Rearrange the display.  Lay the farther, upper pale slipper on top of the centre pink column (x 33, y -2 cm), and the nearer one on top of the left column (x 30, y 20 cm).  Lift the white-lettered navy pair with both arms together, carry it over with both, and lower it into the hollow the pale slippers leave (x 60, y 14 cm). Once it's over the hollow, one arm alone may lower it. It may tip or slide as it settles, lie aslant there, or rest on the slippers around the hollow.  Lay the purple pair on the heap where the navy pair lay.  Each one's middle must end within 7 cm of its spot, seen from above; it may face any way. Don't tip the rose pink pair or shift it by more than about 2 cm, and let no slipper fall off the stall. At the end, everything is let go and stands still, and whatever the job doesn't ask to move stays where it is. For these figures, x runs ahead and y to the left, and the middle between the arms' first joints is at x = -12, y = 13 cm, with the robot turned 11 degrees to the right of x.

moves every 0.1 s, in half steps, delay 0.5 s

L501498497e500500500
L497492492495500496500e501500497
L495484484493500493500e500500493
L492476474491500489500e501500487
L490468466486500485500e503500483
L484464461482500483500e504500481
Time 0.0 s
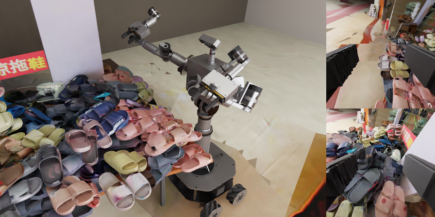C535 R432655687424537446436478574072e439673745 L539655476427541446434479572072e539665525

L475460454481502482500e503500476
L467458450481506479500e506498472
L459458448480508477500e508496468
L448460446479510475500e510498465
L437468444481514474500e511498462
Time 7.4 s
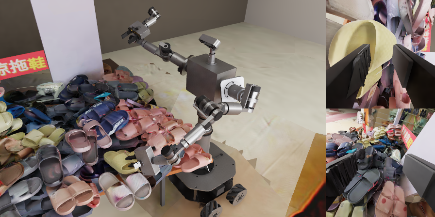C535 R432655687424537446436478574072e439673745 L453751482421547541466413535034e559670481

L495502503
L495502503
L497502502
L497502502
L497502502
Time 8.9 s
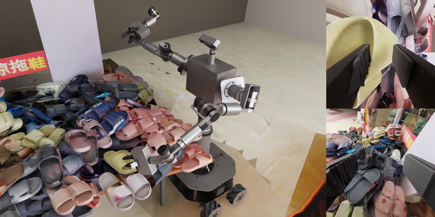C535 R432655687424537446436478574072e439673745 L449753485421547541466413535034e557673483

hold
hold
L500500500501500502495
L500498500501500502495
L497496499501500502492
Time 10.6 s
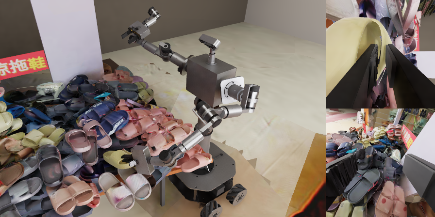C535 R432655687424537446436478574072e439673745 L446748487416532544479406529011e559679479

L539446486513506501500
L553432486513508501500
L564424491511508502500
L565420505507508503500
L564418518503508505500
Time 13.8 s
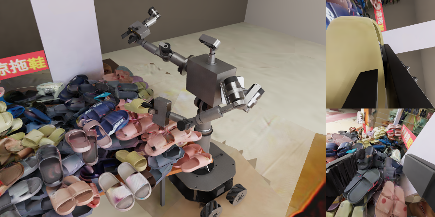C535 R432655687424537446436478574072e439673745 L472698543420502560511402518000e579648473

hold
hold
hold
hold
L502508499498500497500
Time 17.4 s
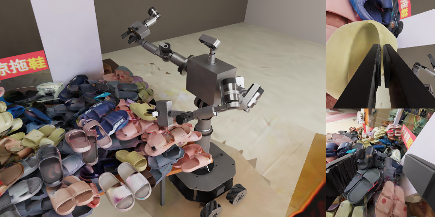C535 R432655687424537446436478574072e439673745 L478720556426532560492408539004e575651474

Le503508493
Le503510493
hold
hold
hold
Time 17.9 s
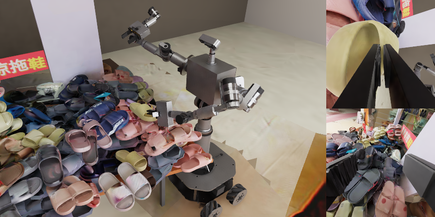C535 R432655687424537446436478574072e439673745 L478721556427534559491409541005e575651474

hold
L500500500500500500529
L500500500500500500529
L500500500500500500506
hold
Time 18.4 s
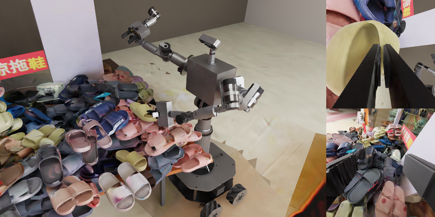C535 R432655687424537446436478574072e439673745 L478721556427534559491409541005e575651474

hold
hold
L509500492
L519498485
L520496482
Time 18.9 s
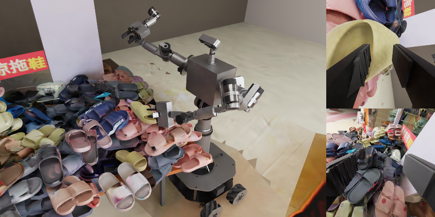C535 R432655687424537446436478574072e439673745 L478722555427535559490409541033e575652473

L520496482
L512498490
L510464486501502494500
L515430476503506491500
L515412468502510492500e533362598
L513416465501508490500
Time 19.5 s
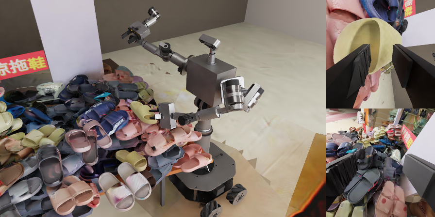C535 R432655687424537446436478574072e439673745 L483723552428536559490410542033e579648474

L510434472497506492500
L507450478498504494500
L503474491
L498496497
hold
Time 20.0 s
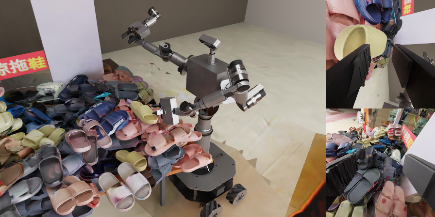C535 R432655687424537446436478574072e439673745 L487707546434538565483409537033e585630484

hold
hold
hold
L494502494e496504498
L476514478501498502500e481516489
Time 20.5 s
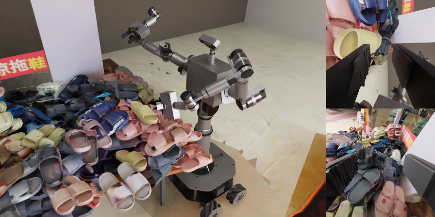C535 R432655687424537446436478574072e439673745 L488700544437540566482409538033e588622493

L456530455503496501500e461534480
L442552433503494498500e445552474
L437572415505494497500e437570470
L440594398504492495500e435588464
L451612389498492494500e441598462
L468622389498494494500e451604463
L487628393497494492500e461606466
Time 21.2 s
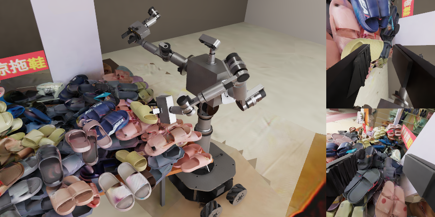C535 R432655687424537446436478574072e439673745 L479705534435539565482409537033e581630489

L503622402496496491500e475600469
L510608417496496493500e485588474
L515584440497498495500e492568481
L513550465e496540491
L506520487e499514496
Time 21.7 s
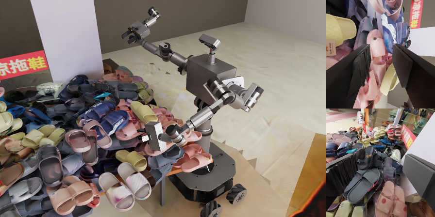C535 R432655687424537446436478574072e439673745 L468730508433541561477409535033e568650481

L501504497
hold
hold
hold
hold
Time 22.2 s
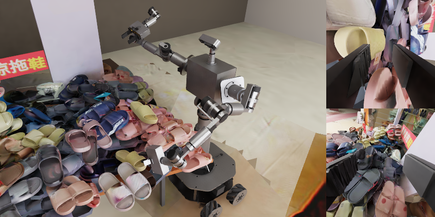C535 R432655687424537446436478574072e439673745 L471752492434547559471412537033e564669476

L498508504
L494514506
L494516506499500498500
L496518508
L496516508
L496516508
L494516506
L494516506
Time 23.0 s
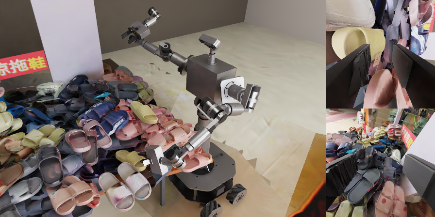C535 R432655687424537446436478574072e439673745 L469753493434546559472412538033e564670476

L494516506
L496516508
L496514508
L496512505
L494508506
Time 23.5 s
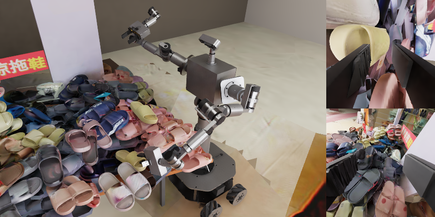C535 R432655687424537446436478574072e439673745 L468758495434547559471412538033e562673477

L493506507
L493504507
L494504506
L494502506
L493502504
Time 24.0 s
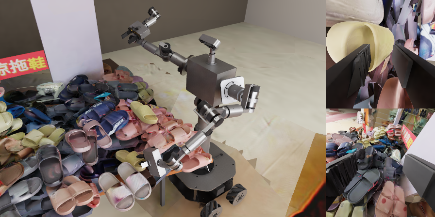C535 R432655687424537446436478574072e439673745 L466761496434547559471412538033e560676478

L495502503
L496502505
L496502505
L497502502
L497502502
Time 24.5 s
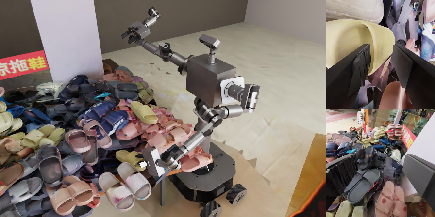C535 R432655687424537446436478574072e439673745 L465762498434547559471412538033e559677479

L495502503
L495500503
L498502504
L498502504
L497502502
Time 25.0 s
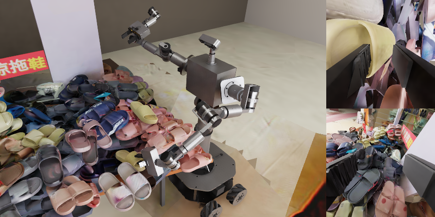C535 R432655687424537446436478574072e439673745 L464763499434547559472412538033e559678479

L497502502
L497502502
L498500504
L497500502
hold
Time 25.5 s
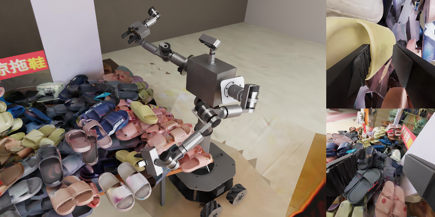C535 R432655687424537446436478574072e439673745 L463763500434547559472412538033e558679480

hold
hold
hold
L500498500498500501495
L500498500499500503495
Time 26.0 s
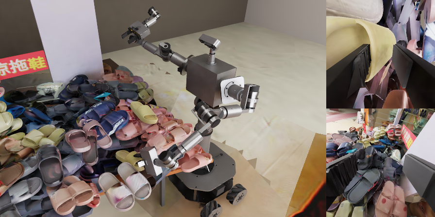C535 R432655687424537446436478574072e439673745 L462763500434547559472412538033e558679480

L499496503502500503492
L498496501502500503495
L497494502503500505492
L498492504506500506495
L496488505508500509492
L493486504509500511495
L492482506510500512493
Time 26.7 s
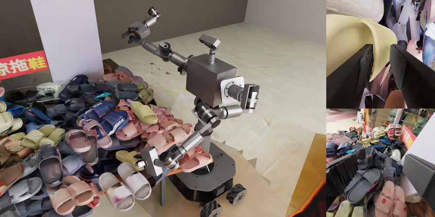C535 R432655687424537446436478574072e439673745 L462764500434546559472412538025e558680480

L493480507513500516495
L491474508515498516495
L491470508514498517495
L493464507513500513495
L495462503511500509495
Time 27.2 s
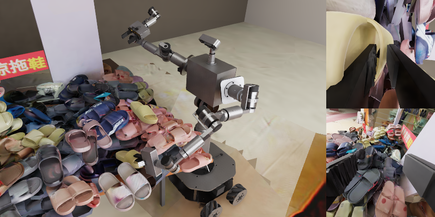C535 R432655687424537446436478574072e439673745 L461761501431537562479407532014e560685477

L511452491508506504500
L527446475504510499500
L536430467506512498500
L540420466507512500500
L541416468506506498506
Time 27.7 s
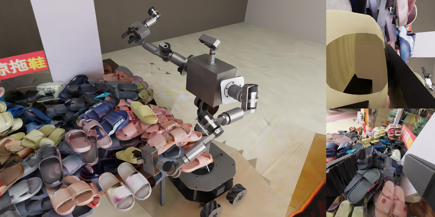C535 R432655687424537446436478574072e439673745 L459752503427518566493402519001e563690475

L543412471504504499500
L546408479506504501500
L548408483506502501500
L557412496504502502500
L563418504503502505500
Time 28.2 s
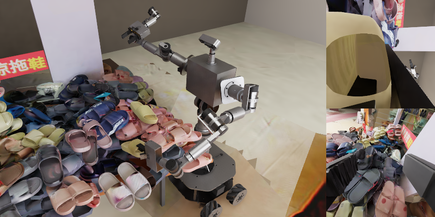C535 R432655687424537446436478574072e439673745 L468735498434514574494401513001e567683471

L562424510503504505500
L555432511
L543446510502502503500
L532458508
L517480503
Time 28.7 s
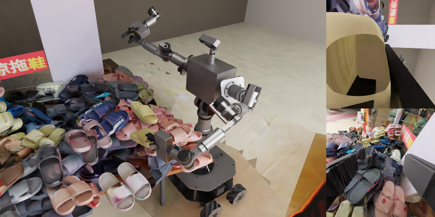C535 R432655687424537446436478574072e439673745 L482713495437511577493401508001e579664467

L503492501
hold
hold
L506502506e506498498
L523508513e518490498
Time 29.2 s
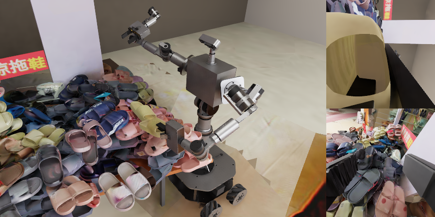C535 R432655687424537446436478574072e439673745 L494699497439508579495400507001e591652466

L546516527e531482499
L564522542e545478499
L574518554501502502500e552478499
L579512565501504502500e552482499
L573510567504504502500e548486500
L558502560505506504500e535494499
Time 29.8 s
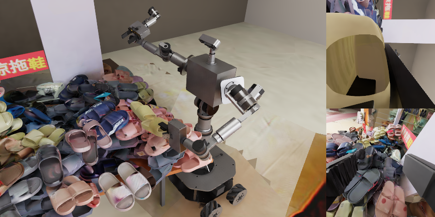C535 R432655687424537446436478574072e439673745 L498701499439508578495400506001e594650465

L537500538e522496500
L514498515e510498501
L502498503
hold
hold
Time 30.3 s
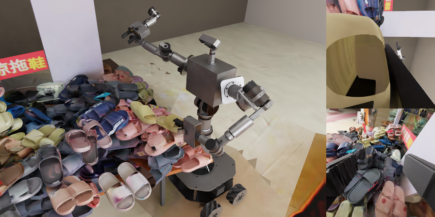C535 R432655687424537446436478574072e439673745 L518706515441507580496400505001e606646465

hold
L500508500499500498500
L500516500495500496500
L500518500493500497500
L500518500495500496500
L500520500495500496500
L500518500495500496500
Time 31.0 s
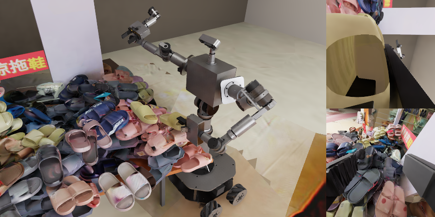C535 R432655687424537446436478574072e439673745 L521706518442506581496400505002e608645465

L500516500495500496500
L500514500495500496500
L500510500
L500510500496500498500
L502512499494500499500
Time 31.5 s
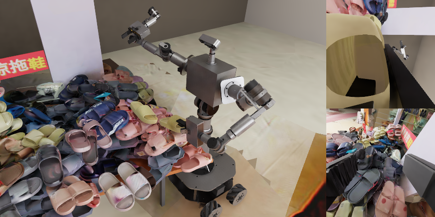C535 R432655687424537446436478574072e439673745 L521710517441511580493401509002e607645466

L502512499494502499500
L501512502495502496500e483488511
L501512502e483486511
L502512499494500499506
L502510499
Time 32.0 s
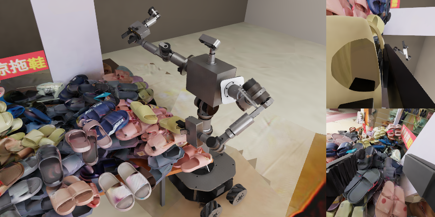C535 R432655687424537446436478574072e439673745 L520712518442515580491401512002e606643467

L500508500496500498500
L500508500
L503508501496500498506
L502508499
L500506500
